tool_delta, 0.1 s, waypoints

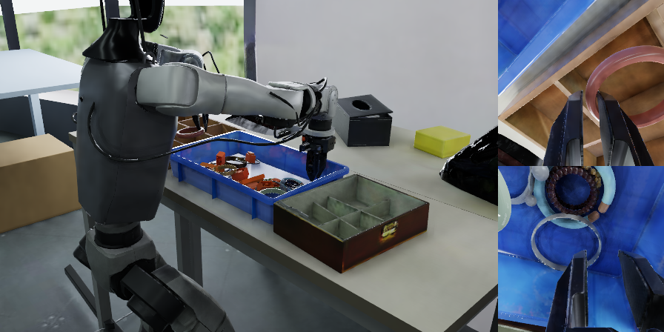R 147 410 972, -3 100 -2, 56 3 83, 23. L -124 377 1208, 12 99 6, -99 12 -3, 9. Camera 454, 0 37 93, 100 0 0

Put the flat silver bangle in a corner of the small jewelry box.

R497502521499498499499 L497505532500499499491
